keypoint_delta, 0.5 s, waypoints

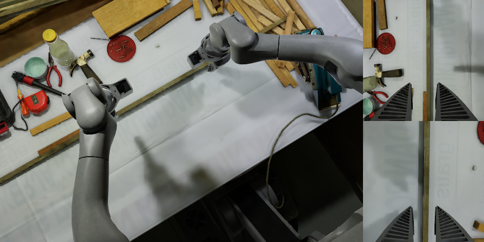R 86 1295 535, -10 99 14, -52 -17 83, 43. L -219 1177 343, -3 97 23, 51 21 -83, 49. Camera 1381, 0 97 24, 100 0 0

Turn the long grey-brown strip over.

R504501504500500508506501501 L501500499502500498497498504
